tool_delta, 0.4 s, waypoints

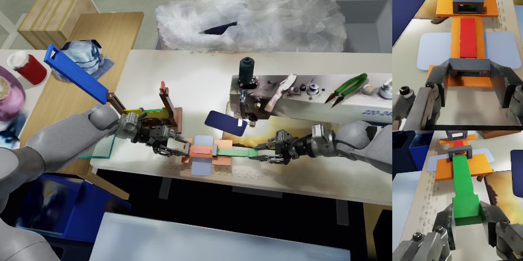R 53 827 320, -87 47 11, 13 1 99, 30. L -168 827 352, 76 64 -9, -12 1 -99, 42. Camera 870, -15 88 45, 99 16 0

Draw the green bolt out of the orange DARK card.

R491501508501499501470 L491501507500497500458
